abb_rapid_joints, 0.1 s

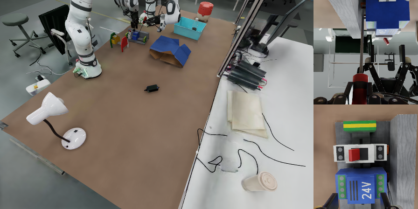R joints 61 28 27 -108 -18 132 -90, 44 102 120, 0 0 -100, -14 99 0, 59. L joints -8 23 -34 -127 -36 90 -31, 124 163 192, -95 -11 -30, 11 -99 -1, 22. Camera 844 -1147 858, -21 55 -81, 90 44 6
T_ROB_R: MoveAbsJ [60.6,27.5,27.3,-108.3,-17.7,132.5,-90.2], vmax, fine, tool0;
T_ROB_R: g_MoveTo 58.9;
T_ROB_L: MoveAbsJ [-8.2,23.4,-33.5,-126.8,-36.2,89.7,-31.5], vmax, fine, tool0;
T_ROB_L: g_MoveTo 22.5;

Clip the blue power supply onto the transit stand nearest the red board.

T_ROB_R: MoveAbsJ [69.5,25.9,17.5,-108.5,-11.5,133.5,-94.2], vmax, fine, tool0;
T_ROB_R: g_MoveTo 58.3;
T_ROB_L: g_MoveTo 0.3;
